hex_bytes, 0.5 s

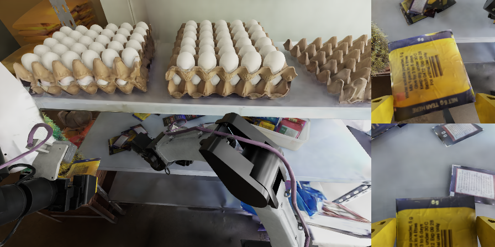R -36 551 380, 34 65 68, 92 -7 -39, 72. L -283 381 172, 4 80 59, 100 0 -8, 73. Camera 598, -3 73 68, 100 4 0

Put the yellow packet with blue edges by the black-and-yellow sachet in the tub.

AE9CE39837D0A857FE49D8CBAACAEB73D9E48ACA4A
